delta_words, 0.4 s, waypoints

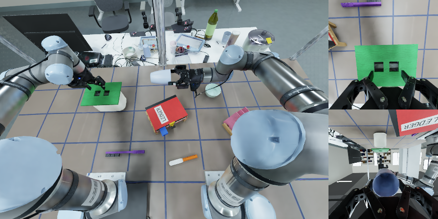R 0 479 409, -100 0 -3, 3 0 -100, 79. L -458 588 427, 0 100 0, -100 0 -2, 88. Camera 810, -4 91 42, 100 5 0

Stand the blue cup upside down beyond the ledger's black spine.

R left 3 up 1 near 1 cw 1 close 40 L right 0 tipaway 0 open 1
